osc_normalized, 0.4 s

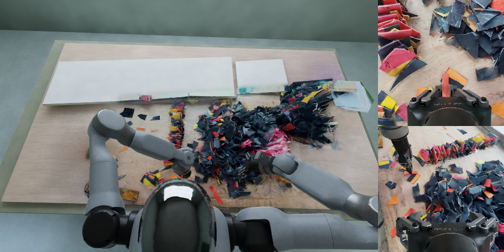R 315 -255 168, 26 52 -82, 90 -43 1, 101. L 285 8 23, 0 0 -100, -36 -93 0, 15. Camera -15 -10 1230, 46 -1 -89, 2 -100 2

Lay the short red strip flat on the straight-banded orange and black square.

[0.000, 0.000, 0.000, 0.000, 0.000, 0.000, -0.99, 0.022, -0.106, -0.053, -0.010, 0.005, -0.014, 1.00]
